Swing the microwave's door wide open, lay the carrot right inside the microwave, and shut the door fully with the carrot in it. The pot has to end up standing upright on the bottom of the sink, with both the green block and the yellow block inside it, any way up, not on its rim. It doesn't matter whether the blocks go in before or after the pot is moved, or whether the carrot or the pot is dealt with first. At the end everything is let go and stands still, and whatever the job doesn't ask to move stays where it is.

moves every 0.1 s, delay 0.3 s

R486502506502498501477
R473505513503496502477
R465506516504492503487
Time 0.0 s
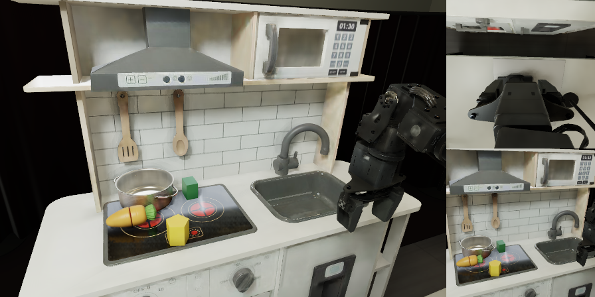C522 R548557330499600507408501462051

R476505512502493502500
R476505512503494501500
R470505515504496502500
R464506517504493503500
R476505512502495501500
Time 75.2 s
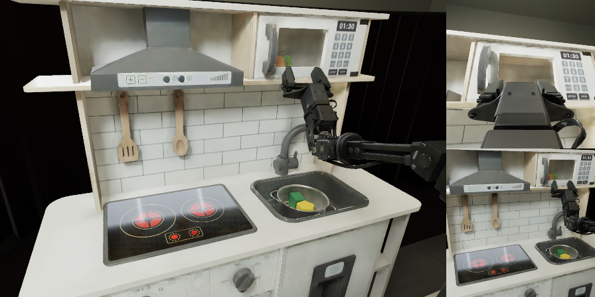C522 R538517393486434574402498480050

hold
hold
hold
hold
hold
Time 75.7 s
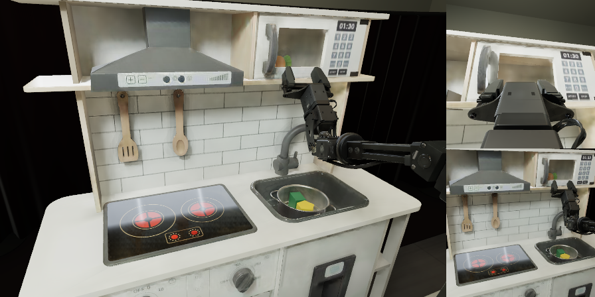C522 R538517393486434574402498480050

done
